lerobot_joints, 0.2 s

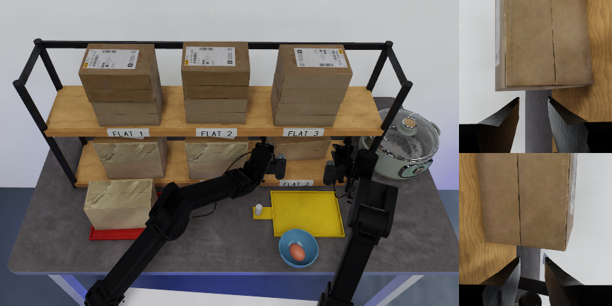R joints -17 115 64 32 -29 -97, 540 -391 99, 92 21 -34, 34 2 94, 26. L joints -46 147 121 10 -25 76, 534 -162 101, 88 -35 -32, -35 -2 -94, 30. Camera -246 -16 1084, 61 -1 -79, 2 -100 2
{"right_j1.pos": -17.4, "right_j2.pos": 115.0, "right_j3.pos": 64.0, "right_j4.pos": 31.5, "right_j5.pos": -29.5, "right_j6.pos": -97.1, "right_grip.pos": 28, "left_j1.pos": -46.2, "left_j2.pos": 147.4, "left_j3.pos": 120.8, "left_j4.pos": 9.8, "left_j5.pos": -24.9, "left_j6.pos": 76.3, "left_grip.pos": 33}

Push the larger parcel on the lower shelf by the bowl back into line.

{"right_j1.pos": -16.0, "right_j2.pos": 117.6, "right_j3.pos": 67.9, "right_j4.pos": 31.8, "right_j5.pos": -25.9, "right_j6.pos": -96.3, "right_grip.pos": 27, "left_j1.pos": -45.9, "left_j2.pos": 149.9, "left_j3.pos": 125.9, "left_j4.pos": 6.8, "left_j5.pos": -24.1, "left_j6.pos": 76.2, "left_grip.pos": 33}
